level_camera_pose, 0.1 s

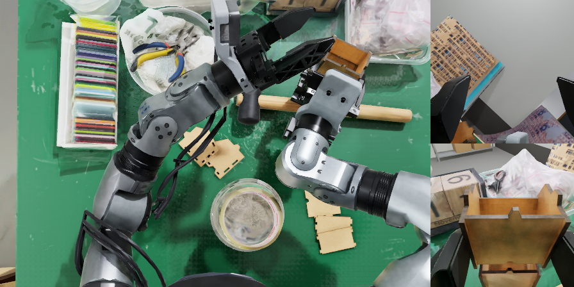R 186 645 224, 42 23 88, 90 4 -44, 59. L 117 499 220, 85 -35 39, 7 -66 -75, 78. Camera 742, 0 99 16, 100 0 0
R546661306542523588590504456059 L529625305585465539507434425078

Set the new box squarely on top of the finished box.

R547663306543523588589505455040 L529625305585465539507434425080
